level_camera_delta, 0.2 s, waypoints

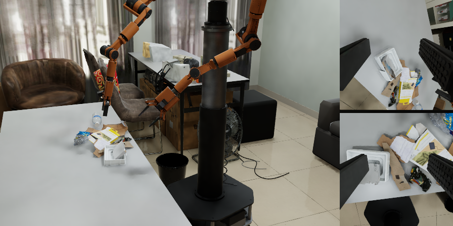R -354 678 1856, -21 98 -2, -24 -3 97, 72. L -118 630 1625, -72 68 -11, -69 -70 19, 62. Base. Camera 910, 0 34 94, 100 0 0

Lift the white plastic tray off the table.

R504511498502502497500 L499504502501499500499 B500500500
